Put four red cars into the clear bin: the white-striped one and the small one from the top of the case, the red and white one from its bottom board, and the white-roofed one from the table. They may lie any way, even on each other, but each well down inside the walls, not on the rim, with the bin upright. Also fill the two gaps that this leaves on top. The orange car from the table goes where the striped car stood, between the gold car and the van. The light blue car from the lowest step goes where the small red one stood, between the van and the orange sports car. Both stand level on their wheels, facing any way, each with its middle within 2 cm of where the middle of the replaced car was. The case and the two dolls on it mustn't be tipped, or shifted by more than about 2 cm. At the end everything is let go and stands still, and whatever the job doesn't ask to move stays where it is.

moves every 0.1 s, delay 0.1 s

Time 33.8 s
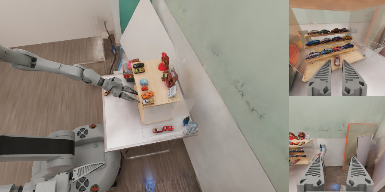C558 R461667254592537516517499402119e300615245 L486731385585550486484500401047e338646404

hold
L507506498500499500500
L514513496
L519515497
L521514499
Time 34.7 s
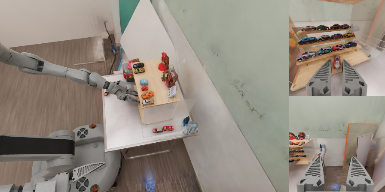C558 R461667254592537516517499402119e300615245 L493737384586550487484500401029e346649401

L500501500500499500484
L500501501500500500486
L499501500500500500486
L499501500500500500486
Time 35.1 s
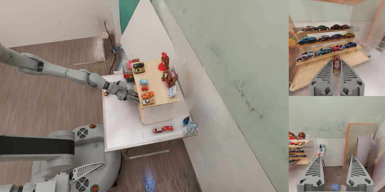C558 R461667254592537516517499402119e300615245 L493737384586550487485500401027e345649401

L489490499
L478479498
L477471500
L480467501
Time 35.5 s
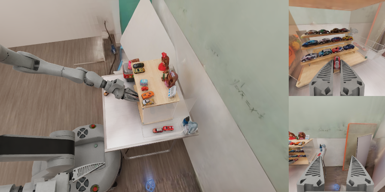C558 R461667254592537516517499402119e300615245 L488729384586549487485500401027e339647403

L489480501
L494496498
L498502500
hold
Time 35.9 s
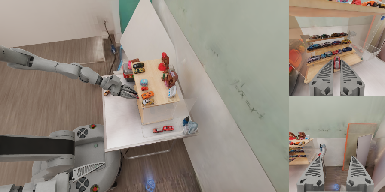C558 R461667254592537516517499402119e300615245 L485724384586549487485501401027e332644405

hold
L480489497500496503490
L461478495500493504490
L467485477499494504490
L482497464499495504490
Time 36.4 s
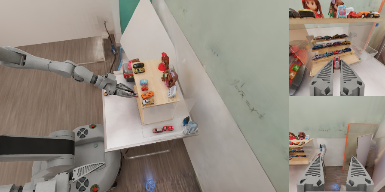C558 R461667254592537516517499402119e300615245 L476718382585553494492501400027e326643403

L494497460499495503490
L499496475500497502490
L502495475500497502490
L502496469500496502490
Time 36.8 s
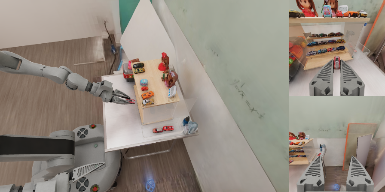C558 R461667254592537516517499402119e300615245 L474718369583556498498500400027e325647397

L503495462499496502490
L504495476500497501490
L504494476500496500490e506515475
L503496469500495501490e508517468
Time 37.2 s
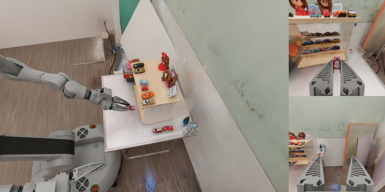C558 R461667254592537516517499402119e300615245 L474717358581558503503500400027e328653389

L502496461499495502490
L504495475499497501490
L504495475499497501490
L503496470500496502490
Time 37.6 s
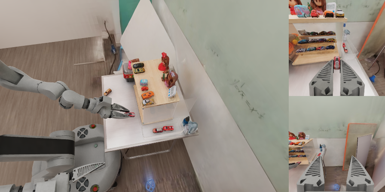C558 R461667254592537516517499402119e300615245 L474716345579560506508500400027e332658378

L502496463500495502490
L503496476500496501490
L506497475499497502490
L508498471500496503490
